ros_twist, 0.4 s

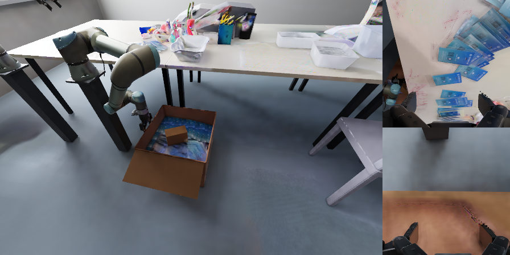R 17 -606 -427, 0 1 -100, 100 -7 0, 87. L 416 93 274, 3 -57 -82, 100 6 0, 88. Camera -739 -1131 450, 68 15 -72, 20 -98 -2

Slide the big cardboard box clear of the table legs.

right_twist: {linear: {x: -0.004, y: -0.011, z: -0.009}, angular: {x: -0.01, y: 0.00, z: 0.00}}
right_gripper: {position: 0.088}
left_twist: {linear: {x: 0.000, y: 0.000, z: 0.000}, angular: {x: 0.00, y: 0.00, z: 0.00}}
left_gripper: {position: 0.087}
